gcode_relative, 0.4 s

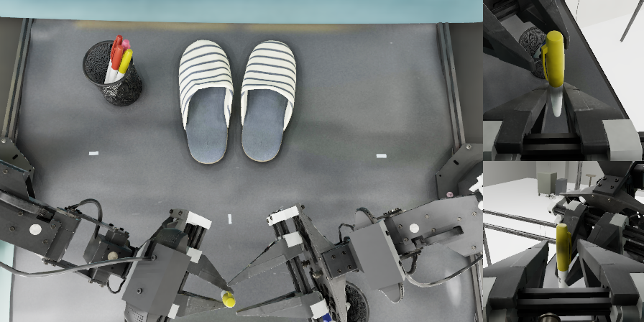R -169 -19 279, -36 93 7, 93 36 8, 27. L -170 6 233, -28 -79 -55, -94 34 -1, 10. Camera -159 -21 784, 28 1 -96, 2 -100 -1

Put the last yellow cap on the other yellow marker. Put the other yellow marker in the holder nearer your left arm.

T1 G91 G1 X3.7 Y-11.0 Z1.2 A0.0 B0.0 C0.0 S26.8
T2 G91 G1 X46.1 Y26.8 Z1.6 A1.4 B-0.4 C4.2 S0.0
